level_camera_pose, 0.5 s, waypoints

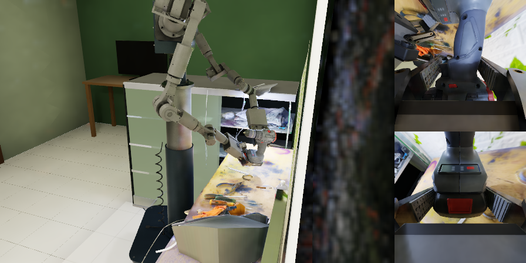R 267 666 1419, 66 64 39, 11 43 -89, 75. L 317 570 1374, 6 64 -77, 98 11 17, 63. Base. Camera 757, 0 34 94, 100 0 0
R567666605566564539511543411075 L579642593506564423598511517063 B500500500

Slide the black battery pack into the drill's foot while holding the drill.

R566666604567563539511543411071 L579642593506564423598512517022
